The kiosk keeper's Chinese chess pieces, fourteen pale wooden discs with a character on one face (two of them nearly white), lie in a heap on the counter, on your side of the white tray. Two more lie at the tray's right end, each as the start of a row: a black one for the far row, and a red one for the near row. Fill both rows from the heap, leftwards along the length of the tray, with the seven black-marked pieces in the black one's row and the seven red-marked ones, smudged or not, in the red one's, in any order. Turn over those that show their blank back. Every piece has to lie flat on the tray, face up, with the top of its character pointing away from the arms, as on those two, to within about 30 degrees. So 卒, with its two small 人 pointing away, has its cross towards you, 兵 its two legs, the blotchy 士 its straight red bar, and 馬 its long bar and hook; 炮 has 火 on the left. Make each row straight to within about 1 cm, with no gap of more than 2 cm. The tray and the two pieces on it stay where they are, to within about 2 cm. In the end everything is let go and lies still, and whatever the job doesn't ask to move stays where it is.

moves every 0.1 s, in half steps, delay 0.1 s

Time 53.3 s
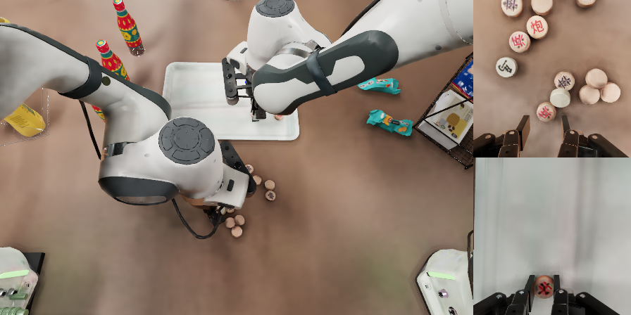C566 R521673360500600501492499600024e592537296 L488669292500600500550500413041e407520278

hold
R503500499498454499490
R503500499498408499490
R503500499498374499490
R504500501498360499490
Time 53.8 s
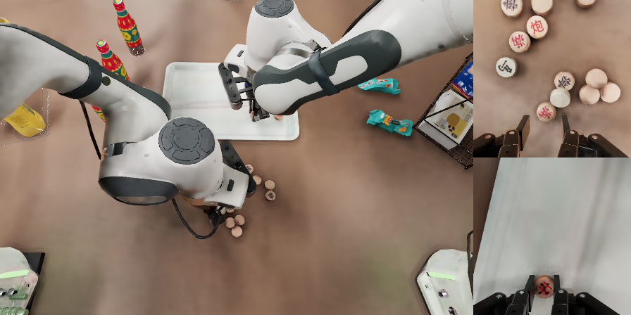C566 R520673361499600502465498594024e594537298 L488669292500600500550500413041e407520278

R506500499498354496490
R505500496498350496490
R503500495498348496490
R504502493498348496490
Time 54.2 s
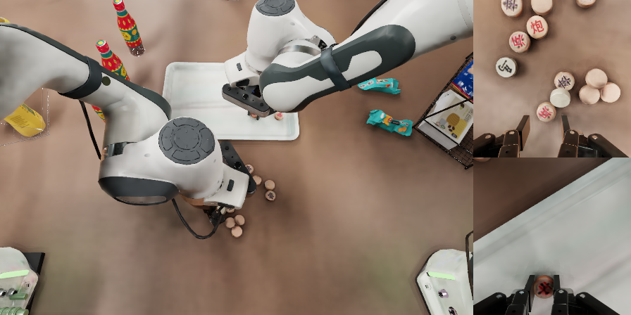C566 R520673361498600502410498544024e599539302 L488669292500600500550500413041e407520278

R504502493496348495490
R504504493496348495490
R503504492496394495490
R503504492497440498490
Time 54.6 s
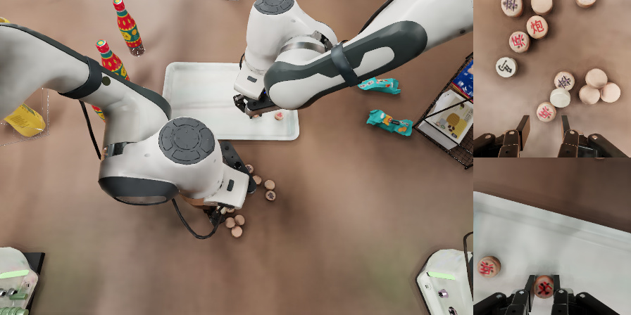C566 R520673362498600501405499469024e604540306 L488669292500600500550500413041e407520278

R503504492497472498490
R502504489496486495490
R503502488496492495490
R503504488496496495490
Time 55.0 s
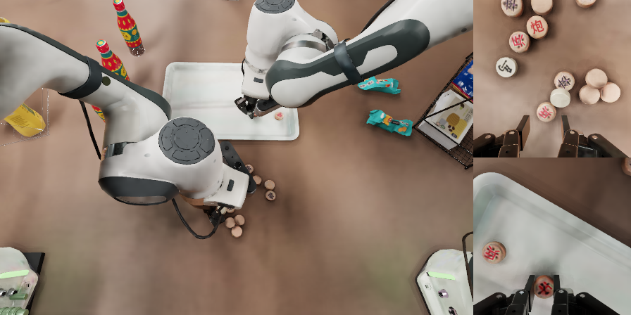C566 R520673362498600501412499452024e605542308 L488669292500600500550500413041e407520278

R504502491
R503502495
hold
hold
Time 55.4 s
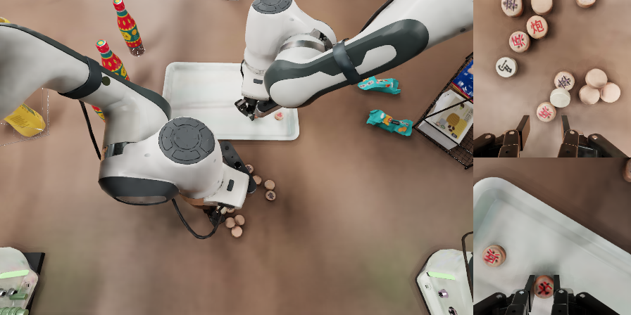C566 R520673361499600499413499451024e605542308 L488669292500600500550500413041e407520278

hold
hold
R494502498 L506498499501512491500
R491502499 L508496498501524481500
R491502499 L508496498503534473500
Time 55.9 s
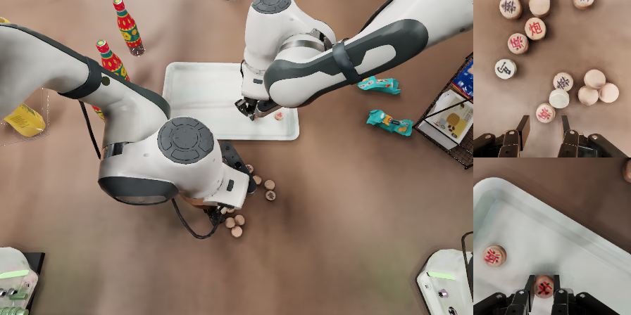C566 R520673361500600499413499451024e605542308 L490668291504600499546498411041e406520279

R494502498 L506494499506538470500
L503494499507540468500
L502492497510540468500
Re509504508 L503492495511540469500
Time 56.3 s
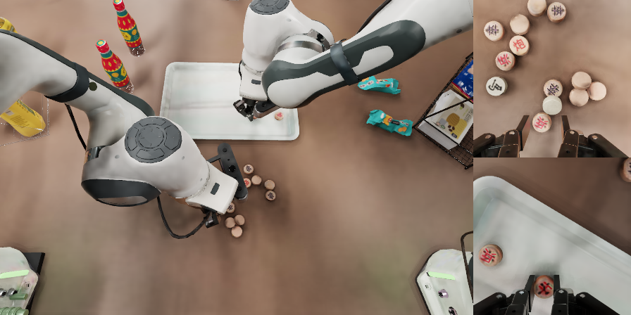C566 R519674361500600499413499451024e604542308 L492668292520598499527493404041e404520280

Re510506509 L504492493514540468500
R501500503502502501518 L505492496514540468500
R502502504502504501518 L506494494516538470500
R503500502500502500518 L503498492512528479500
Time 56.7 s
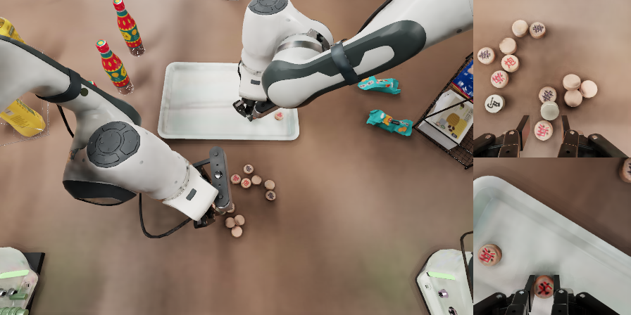C566 R519674361500600499413499450028e605543309 L493666292535594500509496400041e404520281

R500500500500502500510 L502502487507516490500
R501486496501506498500 L512524486502510497500
R504472493503510495500 L521546490501506498500
R519456479508520488500 L524552492
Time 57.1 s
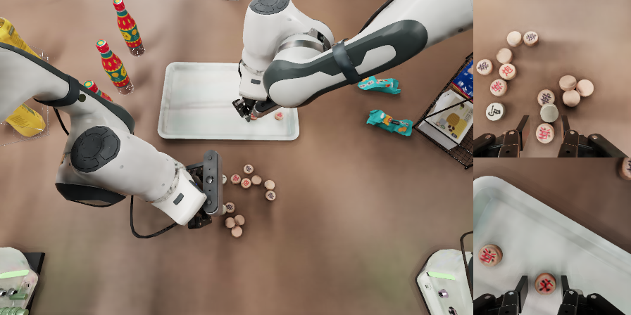C566 R519673361500600499412499452042e605543309 L493666291541591500501500400041e407521280

R532440466513528485500 L526556493
R548436450515534481500 L523544494
R561436435518536481500 L518532498
R574442427517534482500 L514522500
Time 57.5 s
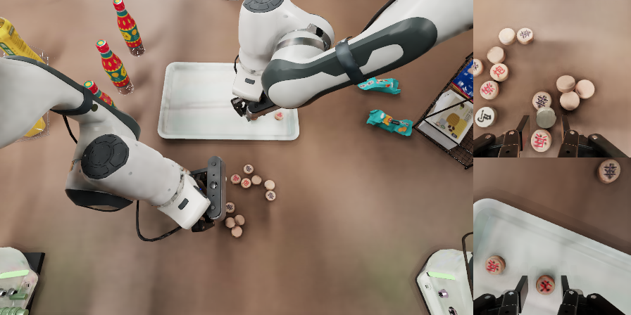C566 R521667356506600502405506468042e605537304 L495671290541591500500500400041e412524279

R582448428518534483500 L512518501
R590450431516534487500 L510516499
R592452432517534490500 L509514497
R592450434514532493500 L507512497
